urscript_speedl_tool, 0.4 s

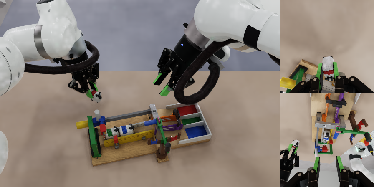R 62 604 501, -50 84 -22, 39 -1 -92, 40. L -172 754 603, 22 96 -14, 54 0 84, 26. Camera 836, 0 79 62, 100 0 0

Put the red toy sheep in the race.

speedl(in_tool([0.000, 0.000, 0.000, 0.00, 0.00, 0.00]), a=5) # right
rq_move(139) # right
speedl(in_tool([-0.042, -0.005, -0.009, -0.06, 0.00, -0.21]), a=5) # left
rq_move(255) # left
